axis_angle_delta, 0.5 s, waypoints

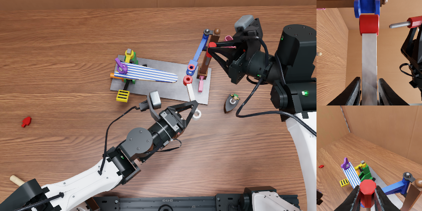R 360 -113 351, 59 73 -35, 73 -67 -17, 17. L 252 -65 246, 63 -77 1, -2 0 100, 20. Camera 27 32 912, 33 -1 -95, -2 -100 0

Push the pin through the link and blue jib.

right position: -0.3 2.3 -0.1; rotation: -0.09 -0.59 0.80 14.2; gripper: 0.0
left gripper: 0.0
